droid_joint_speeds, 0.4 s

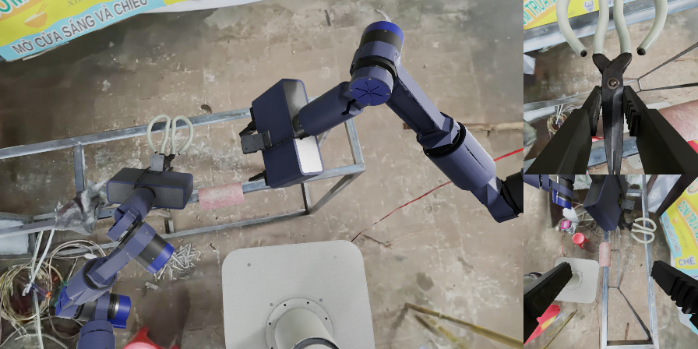R joints -8 100 46 -58 75 97 -35, 476 117 1235, -6 54 -84, 99 12 1, 76. L joints 43 77 -52 -113 -28 115 -39, 501 313 1039, 48 -6 -87, -17 -99 -2, 19. Camera 306 111 1952, 18 -1 -98, -8 -100 0

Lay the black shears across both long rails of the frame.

[0.00, 0.00, 0.00, 0.00, 0.00, 0.00, 0.00, 0.07, 0.20, -0.01, 0.10, -0.12, 0.44, 0.01, -0.42, 1.00]
